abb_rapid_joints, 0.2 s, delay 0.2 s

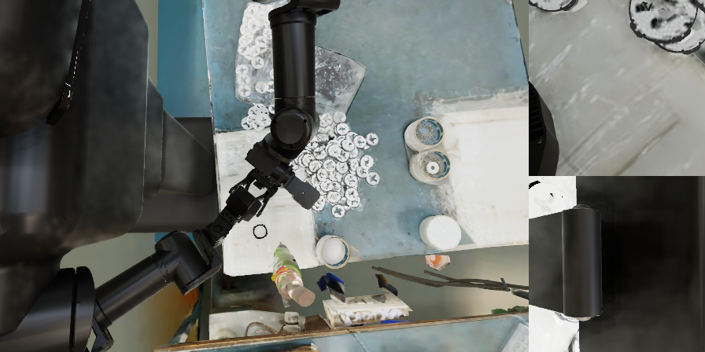R joints 29 -26 25 -105 3 3 17, 256 -46 15, 56 66 -50, 76 -65 0, 38. L joints -65 12 -107 -89 132 40 64, 258 -43 21, 0 0 -100, -64 -77 0, 36. Camera 245 -121 837, 0 9 -100, 100 0 0
T_ROB_R: MoveAbsJ [28.8,-26.2,25.3,-104.8,2.5,2.5,16.6], vmax, fine, tool0;
T_ROB_R: g_MoveTo 38.0;
T_ROB_L: MoveAbsJ [-65.1,11.8,-106.8,-88.7,131.8,39.8,63.8], vmax, fine, tool0;
T_ROB_L: g_MoveTo 35.5;

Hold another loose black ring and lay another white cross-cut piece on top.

T_ROB_R: g_MoveTo 35.5;
T_ROB_L: MoveAbsJ [-64.5,11.4,-106.9,-88.3,131.4,39.5,63.8], vmax, fine, tool0;
T_ROB_L: g_MoveTo 33.8;
